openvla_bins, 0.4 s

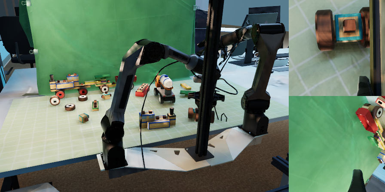R 294 -245 1230, -75 19 63, -21 84 -50, 51. L 261 50 1010, 10 66 74, 98 8 -20, 31. Camera 499, 0 -93 -36

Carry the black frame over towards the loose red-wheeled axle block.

128 127 127 127 126 129 132 157 122 147 118 165 147 49
